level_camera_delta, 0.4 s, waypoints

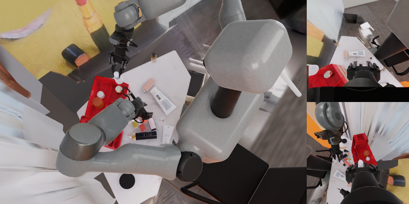R -169 1078 440, -21 86 -46, -91 -1 41, 29. L -20 1212 308, 37 89 28, 59 1 -81, 51. Camera 1422, 0 96 27, 100 0 0

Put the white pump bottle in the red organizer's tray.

R445514483500496499471 L521513483500515498499
